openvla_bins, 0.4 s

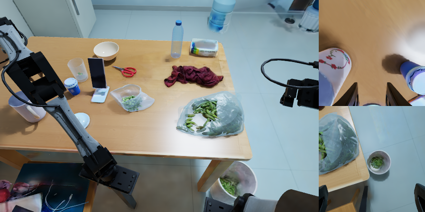R 386 -5 479, 17 18 97, 95 25 -21, 98. L -525 -121 760, -16 47 87, 64 -62 45, 33. Camera 698, 0 -60 -80

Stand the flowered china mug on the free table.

128 128 128 128 128 128 255 118 141 118 123 129 124 88
